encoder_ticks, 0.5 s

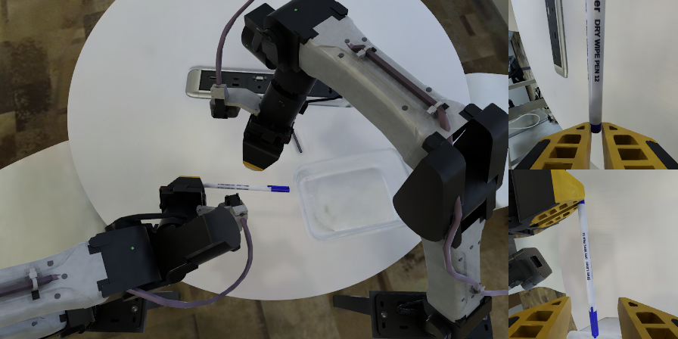R joints 39 128 120 -92 -36 -39, 247 14 155, -49 37 -79, 81 -15 -57, 35. L joints -67 71 35 -28 -43 35, 205 119 108, 76 -3 -65, -65 1 -76, 6. Camera 40 9 710, 31 1 -95, 2 -100 0
2487,3506,3411,997,1635,1603,35,1282,2858,2450,1729,1564,2442,6

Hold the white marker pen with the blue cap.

2509,3530,3412,1010,1600,1586,34,1299,2820,2436,1762,1554,2531,0
